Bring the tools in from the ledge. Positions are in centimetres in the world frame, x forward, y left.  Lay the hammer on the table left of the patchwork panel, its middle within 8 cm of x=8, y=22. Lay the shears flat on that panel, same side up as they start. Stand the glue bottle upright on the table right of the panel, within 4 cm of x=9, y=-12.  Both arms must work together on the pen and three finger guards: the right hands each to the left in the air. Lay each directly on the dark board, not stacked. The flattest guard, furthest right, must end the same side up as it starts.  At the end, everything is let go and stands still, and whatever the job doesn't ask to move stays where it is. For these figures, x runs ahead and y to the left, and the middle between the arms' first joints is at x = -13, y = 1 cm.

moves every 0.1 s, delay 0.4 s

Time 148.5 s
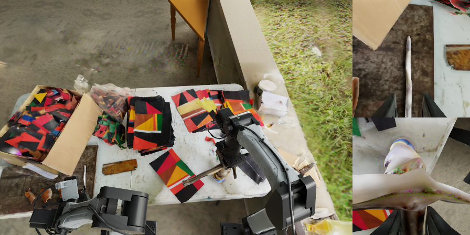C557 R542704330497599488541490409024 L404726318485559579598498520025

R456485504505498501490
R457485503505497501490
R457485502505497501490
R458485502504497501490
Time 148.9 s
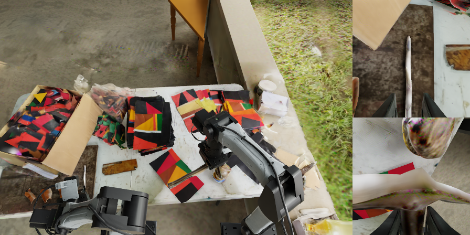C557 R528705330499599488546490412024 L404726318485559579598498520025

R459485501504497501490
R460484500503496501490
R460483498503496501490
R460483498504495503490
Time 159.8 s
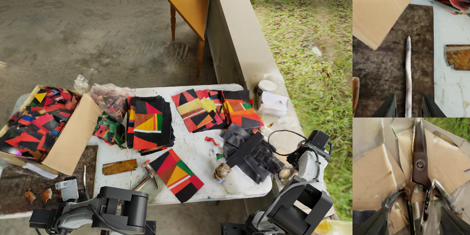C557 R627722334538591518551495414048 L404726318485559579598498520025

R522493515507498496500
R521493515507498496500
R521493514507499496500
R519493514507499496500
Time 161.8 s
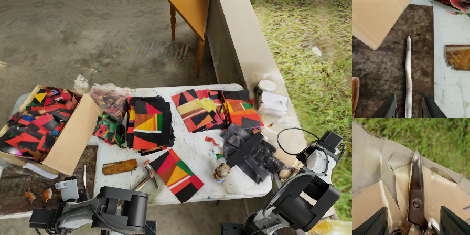C557 R638723339542587526553499415048 L404726318485559579598498520025

R506522496
R502526496
R498528496
R497522497
R496520497
R497518497
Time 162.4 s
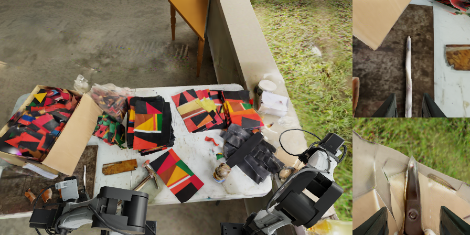C557 R641726339543587525552500414048 L404726318485559579598498520025

R496520496
R495518496
R496516496
R496515496
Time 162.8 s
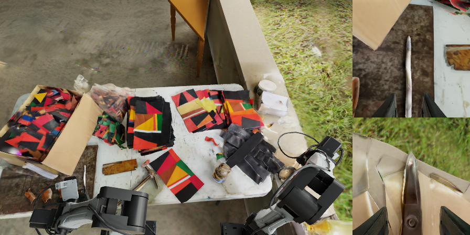C557 R642732339543587526552500414048 L404726318485559579598498520025

R495517495
R494519495
R494517494
R494514495
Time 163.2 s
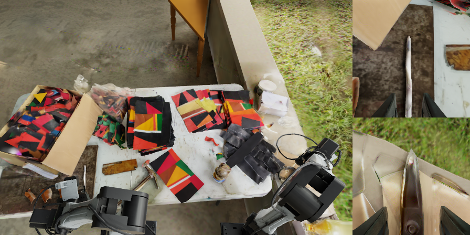C557 R642735339543586526552500414048 L404726318485559579598498520025

R494510495
R494509495
R493509494
R493510494
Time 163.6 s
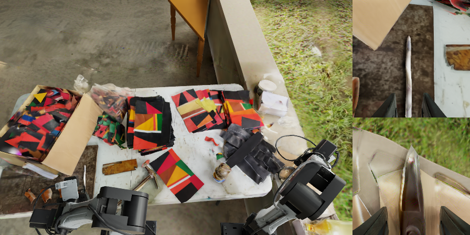C557 R642737339543586526552500414048 L404726318485559579598498520025

R494508495
R494508494498501502500
R494507494498501502500
R494507494497501503500
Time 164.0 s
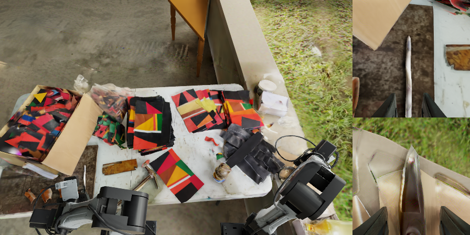C557 R642738339544586527552500414048 L404726318485559579598498520025

R494507494497501503500
R494507494497501503500
R492507493497501503500
R489507492497501503500
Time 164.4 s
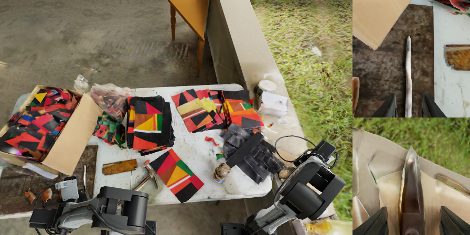C557 R642738339544585527552500414048 L404726318485559579598498520025

R489507492497501503460
R490507492497500503460
R490507490496501503469
R490507491496501504469
R490507491495501504469
R490507491495501504490
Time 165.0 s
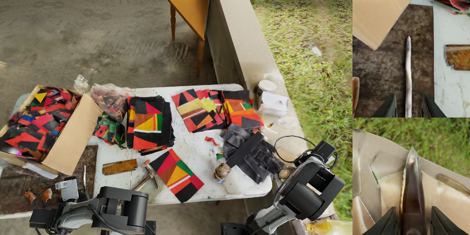C557 R642738340545585528552501415032 L404726318485559579598498520025

R491507491496501504490
R492506490496501503490
R493506491496501503490
R493506493496500503490
R495506494497500503490
R496506495497500502490
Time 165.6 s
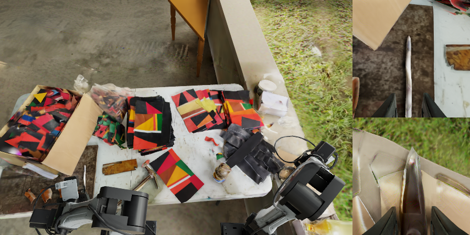C557 R642738339545585528552501414032 L404726318485559579598498520025

R496505495497500502490
R496505496497500502490
R496505495497500502490
R496492495497500502490
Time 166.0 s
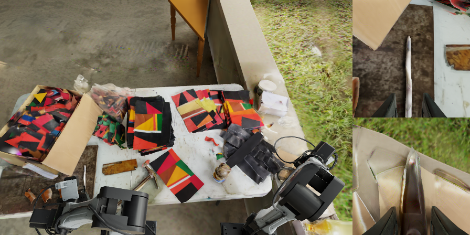C557 R641738339545585527551501414032 L404726318485559579598498520025

R496478495497500502490
R492466496497499502490
R493454503501496499490
R489448513505492495490
R487444523509488491490
R484445530512485489490
R481451530513483490470
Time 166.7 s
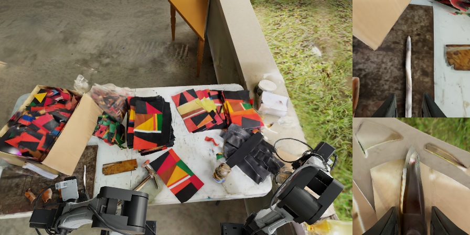C557 R636737333537591518550497414032 L404726318485559579598498520025

R475459529513482492471
R473463526512482493471
R472463527513482493490
R473461529514483493490
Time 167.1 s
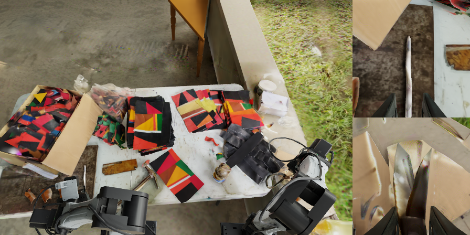C557 R626729331534592518558495419030 L404726318485559579598498520025

R472461529514483493490
R471462529514483494490
R469463528514483495490
R468463527514483495490
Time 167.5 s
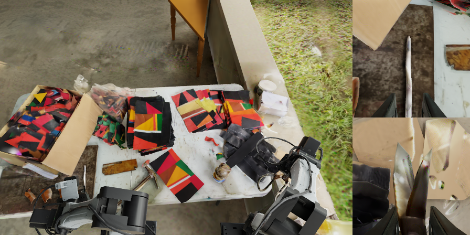C557 R613724331529593524571496430030 L404726318485559579598498520025

R467463527514483496490
R467463527514484496490
R467462528514485497490
R466460529515485497490
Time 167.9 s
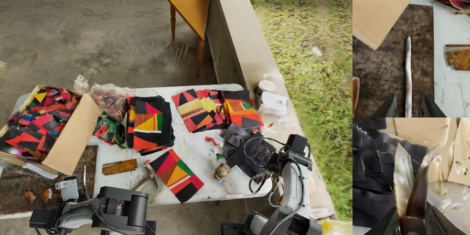C557 R599719332524592530583496445030 L404726318485559579598498520025

R466457531517487497490
R466454533519487498490
R465454534519488499490
R464456534519488500490
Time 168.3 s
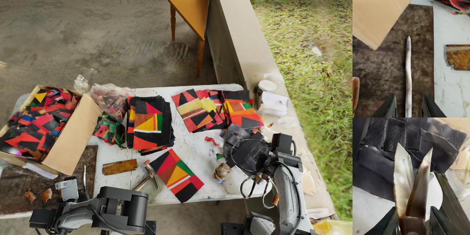C557 R585717331517594530592496462030 L404726318485559579598498520025

R461459533519488501490
R459462533518488502490
R456464533518488503490
R455465534518488504490
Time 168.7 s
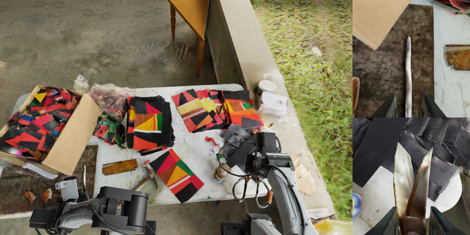C557 R573713332512594533598495479030 L404726318485559579598498520025

R453467535518488505490
R451468535518488506490
R448468535518488507490
R446467536518488508490
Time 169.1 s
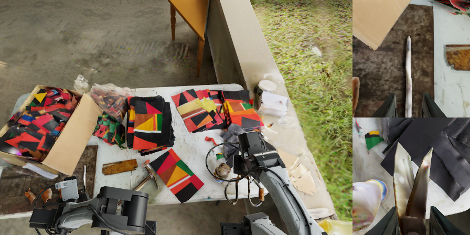C557 R560711332507594535600494496030 L404726318485559579598498520025

R443466538519488510490
R441465538519487511490
R439465537518487512490
R437465536517487512490
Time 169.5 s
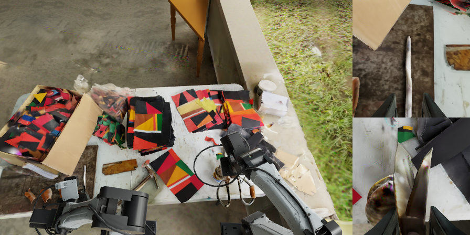C557 R548712332503594534599492512030 L404726318485559579598498520025

R435465536517486513490
R434466534517486514490
R433466533516485514490
R430466532515484515490
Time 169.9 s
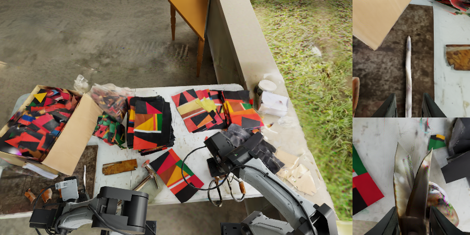C557 R538712333499594534596492525030 L404726318485559579598498520025

R442465531515488515490
R440466529514487516490
R437466527513486516490
R428468526513483516490
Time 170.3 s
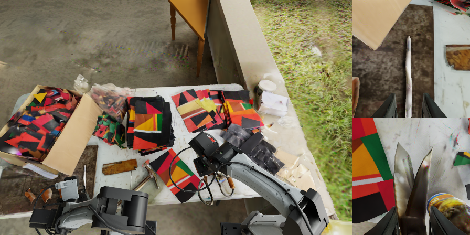C557 R523712335494594534591492540030 L404726318485559579598498520025

R438468525513487517490
R438470525512486517490
R444480524512488517490
R442491524512488517490
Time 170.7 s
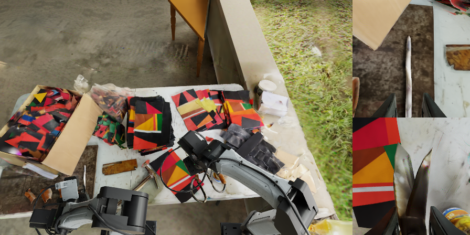C557 R513712336489594532586492551030 L404726318485559579598498520025

R450503522512491517490
R458512521511493516490
R464516520511495516490
R463515522512496517490
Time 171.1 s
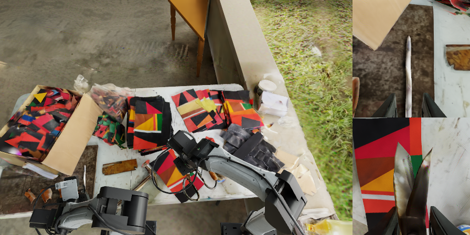C557 R506714337485594531581493558030 L404726318485559579598498520025

R461511524513496518490
R459507526513497518490
R459498526513497518490
R459494526513497518490
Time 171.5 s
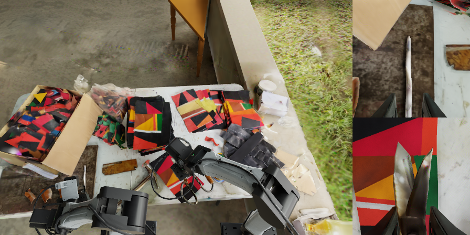C557 R505727336485594529579494561030 L404726318485559579598498520025

R461492526513497518490
R462494525512497517490
R463494524511498516490
R464491523511498516490
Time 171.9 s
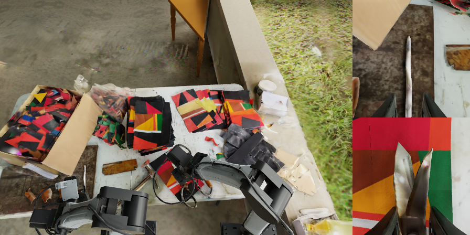C557 R505738335484594529579494562030 L404726318485559579598498520025

R465491522510498515490
R465492522510498515490
R465494522510498515490
R465497522510498515490
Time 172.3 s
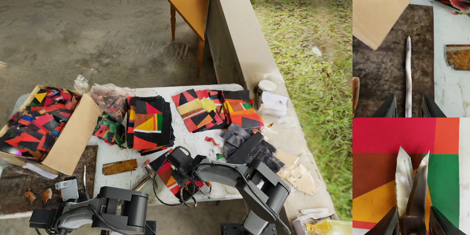C557 R504741336482593531578494562030 L404726318485559579598498520025

R465497522510498515490
R466496522510498515490
R466496522510498514490
R466496522510498514490
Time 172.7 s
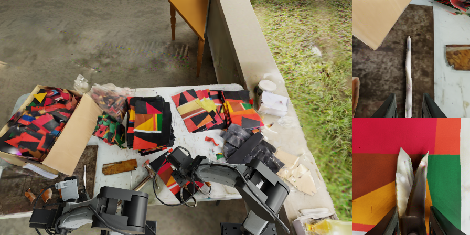C557 R504742336482593531578494562029 L404726318485559579598498520025

R466496522509498514490
R466496522509498514490
R466496522509498514490
R466496522509498514490
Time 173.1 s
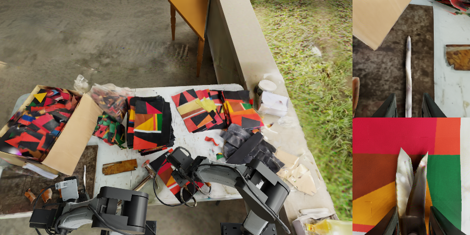C557 R504742336481593532578494562029 L404726318485559579598498520025

R466496522509498514490
R475490515507498512490
R483486510506499509490
R489483506504499508490
R489483506504499508490
R485478507506498510490
R479473508508497513490
R474473511509497514490
R469473515510498514490
R464473518511498515490
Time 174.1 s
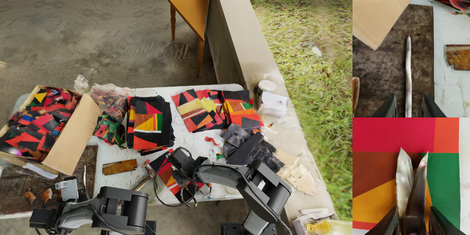C557 R504741336481593532578495562029 L404726318485559579598498520025

R462473519511498515490
R461474521511498515490
R459475522511498515490
R458475523510498516490
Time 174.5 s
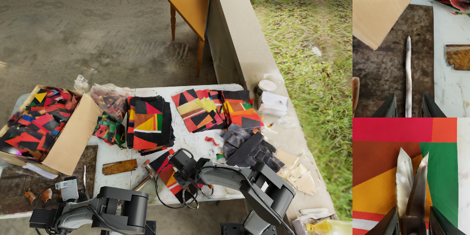C557 R506741334481593531578495562029 L404726318485559579598498520025

R458475523510499516490
R459475523510499516490
R459474523510499516490
R459474523510499516490
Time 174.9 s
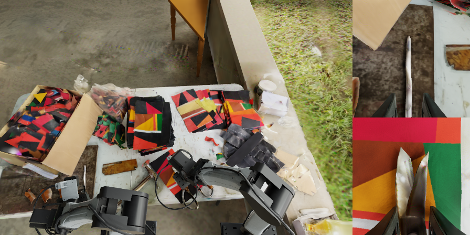C557 R505741334482593532577494563029 L404726318485559579598498520025

R459474523511499517490
R461475523511499516490
R469477521510500515490
R477481518508500511490
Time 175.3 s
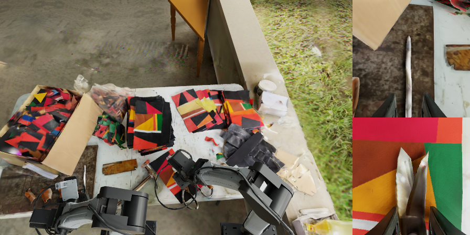C557 R505741334482593532577493563029 L404726318485559579598498520025

R485486513506500508490
R491490510504500506490
R493493507504500504490
R495494506503500503490
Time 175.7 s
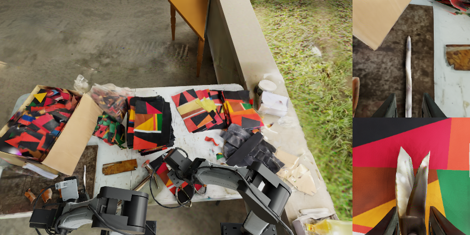C557 R498738336474590535577497564029 L404726318485559579598498520025

R497495505503500502490
R499496504
R499496503
R500497502
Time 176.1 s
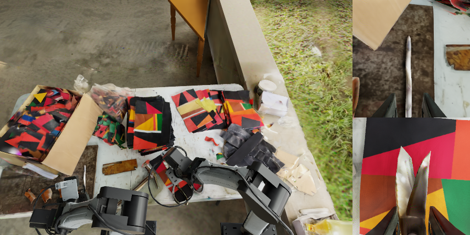C557 R495737338470588537577499564029 L404726318485559579598498520025

R500498502
R501498501
R501498501
hold
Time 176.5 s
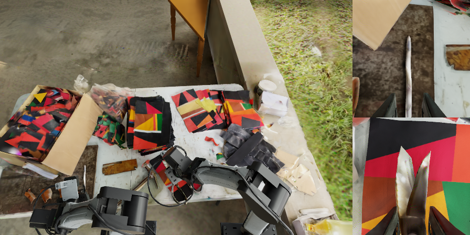C557 R494736339469587538577499564029 L404726318485559579598498520025

hold
hold
hold
hold
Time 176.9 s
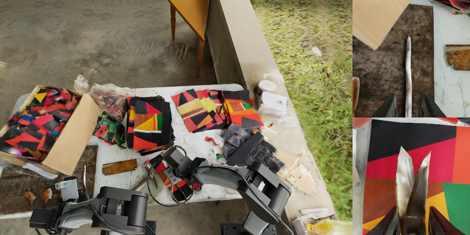C557 R494736339468587539577500564029 L404726318485559579598498520025

hold
R501501499
R501501499
R502505500
R502508502499501500490
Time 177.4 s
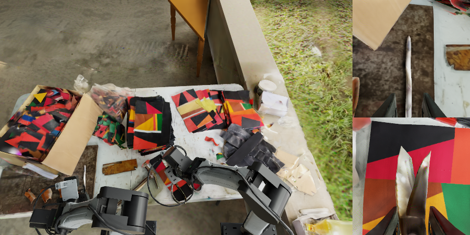C557 R494735339468586540577499563029 L404726318485559579598498520025

R502509502
R502512501
R502515502
R502516502
R502518502
R502521502
R502521502
R502520501
R503517501
R503516500
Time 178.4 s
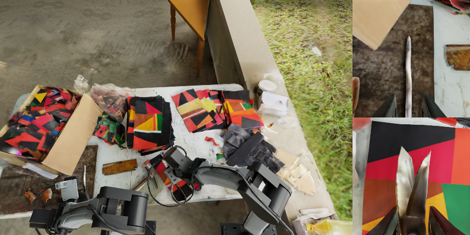C557 R494736339468586540577499564029 L404726318485559579598498520025

R503516500
R503516500
R503514500
R503510499
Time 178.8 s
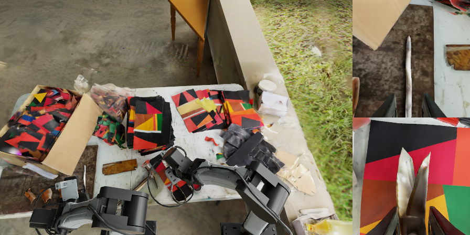C557 R494737340467586540577499564028 L404726318485559579598498520025

R503506498
R503504498
R503504497
R503503497
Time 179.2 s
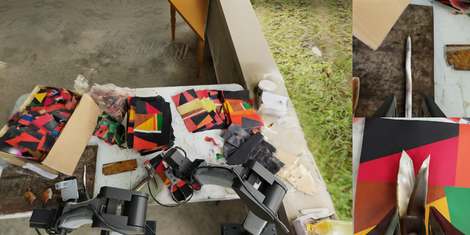C557 R494740340468586540577500563028 L404726318485559579598498520025

R503503497
R503503498
R503503498
R503503497
R502502497
R502502497
R502502498
R502502498
R502502498
R502502498
R502502498
R502502498
R502502498
R502502498
R502502498499500498518
R502502498499500498518
R501501498500500499516
R498497501
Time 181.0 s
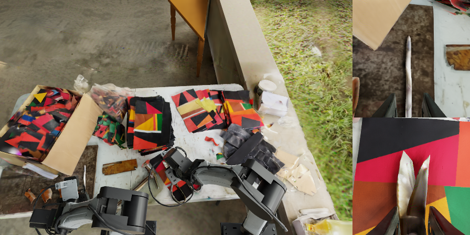C557 R494740340468586540578500563028 L404726318485559579598498520025

R496495502
R496496502
R496485502
R496475503
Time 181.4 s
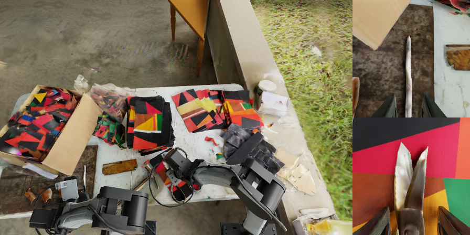C557 R496742339470588538578499563044 L404726318485559579598498520025

R496464503
R495455504
R495452503
R498455501
R501462499
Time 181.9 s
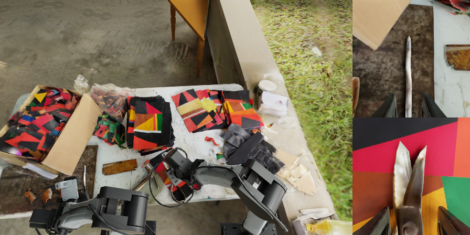C557 R496740339471588538578499563044 L404726318485559579598498520025

R501466499
R501476498
R501483499
R501488499
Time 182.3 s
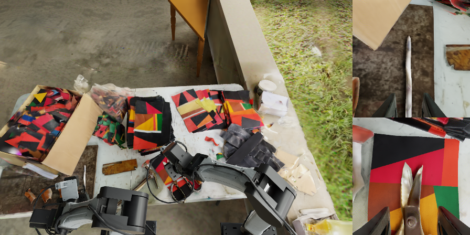C557 R494727341469586540578499562044 L404726318485559579598498520025

R499488501
R497487502
R497487502
R496487502
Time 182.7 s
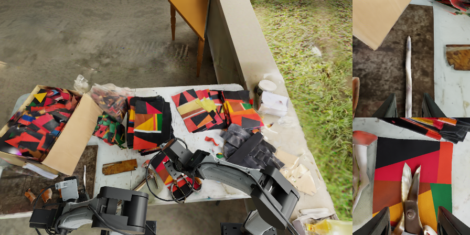C557 R495724340470587539578499562044 L404726318485559579598498520025

R497491502
R498495501
R500500500
hold
